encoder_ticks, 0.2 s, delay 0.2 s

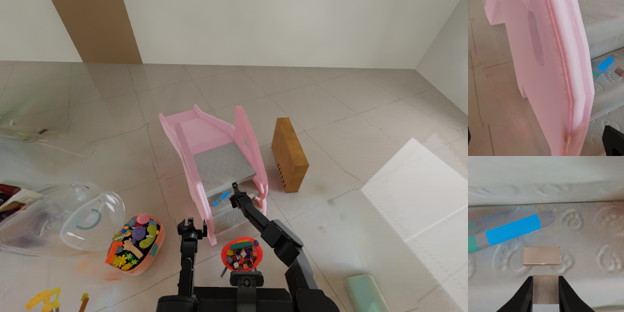R joints -51 2 59 -52 -43 -15 43, 638 20 397, 62 27 -73, 42 -91 2, 19. L joints -1 -6 3 112 4 1 -42, 449 238 467, 93 2 -36, 1 -100 -3, 99. Camera -53 45 1550, 67 -1 -75, 0 -100 1
1463,2067,2715,1461,1561,1875,2534,19,2034,1982,2078,3325,2096,2056,1566,99

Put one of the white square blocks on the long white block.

1457,2060,2705,1459,1558,1875,2532,6,2034,1982,2078,3325,2096,2056,1566,99
